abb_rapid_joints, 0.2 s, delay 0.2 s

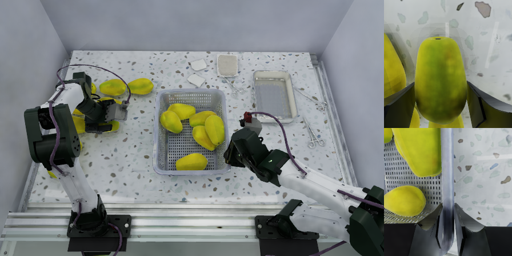R joints 44 63 33 -19 15 44, 222 -119 96, 65 26 -71, 2 -94 -33, 14. L joints 10 111 78 -55 17 102, 367 350 40, 10 -28 -95, -99 2 -11, 65. Camera -159 7 962, 49 0 -87, 1 -100 0
T_ROB_R: MoveAbsJ [44.0,62.5,33.4,-19.0,15.3,43.5], vmax, fine, tool0;
T_ROB_R: g_MoveTo 14.4;
T_ROB_L: MoveAbsJ [9.6,111.4,77.8,-54.8,17.0,101.6], vmax, fine, tool0;
T_ROB_L: g_MoveTo 64.6;

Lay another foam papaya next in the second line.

T_ROB_R: g_MoveTo 0.0;
T_ROB_L: MoveAbsJ [10.3,111.9,77.5,-55.6,20.1,101.7], vmax, fine, tool0;
T_ROB_L: g_MoveTo 35.8;
